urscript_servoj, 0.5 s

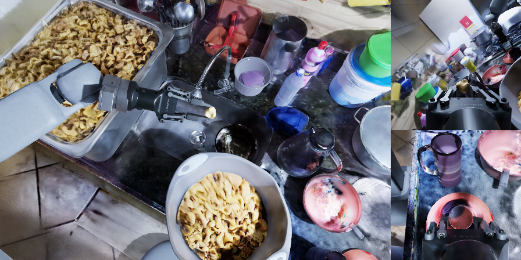R joints -150 -9 81 78 35 17 -64, 359 -453 57, 5 53 -85, 99 -11 0, 50. L joints 147 2 -104 -104 -49 -25 43, 478 182 385, 36 -90 -24, -75 -13 -65, 29. Camera 219 84 926, 35 17 -92, 47 -88 1
servoj([-2.6116, -0.1496, 1.4201, 1.3615, 0.6079, 0.2963, -1.1096]) # right
rq_move(130) # right
servoj([2.5575, 0.0422, -1.8179, -1.8173, -0.8524, -0.4420, 0.7565]) # left
rq_move(183) # left

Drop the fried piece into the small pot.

servoj([-2.6107, -0.1512, 1.4193, 1.3603, 0.6097, 0.2983, -1.1073]) # right
rq_move(90) # right
rq_move(191) # left
